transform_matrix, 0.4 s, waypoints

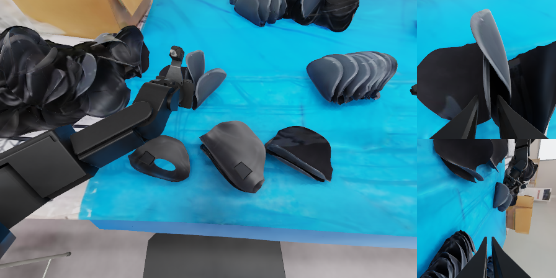R 490 -397 180, 17 88 -45, 13 43 89, 6. L 625 93 52, 78 -24 -58, -29 -96 0, 23. Base. Camera 217 25 451, 50 0 -86, 0 -100 0
right matrix: -0.978 0.130 0.166 0.490 0.207 0.432 0.878 -0.397 0.042 0.892 -0.449 0.180; gripper: 0.006
left matrix: 0.555 -0.292 0.779 0.625 -0.170 -0.956 -0.238 0.093 0.815 0.000 -0.580 0.052; gripper: 0.023
base: 0.000 0.000 0.000

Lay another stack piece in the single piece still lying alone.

right matrix: -0.978 0.127 0.167 0.490 0.206 0.432 0.878 -0.397 0.039 0.893 -0.448 0.181
left matrix: 0.560 -0.292 0.775 0.633 -0.170 -0.957 -0.237 0.090 0.811 0.001 -0.585 0.040; gripper: 0.024
base: 0.000 0.000 -0.001
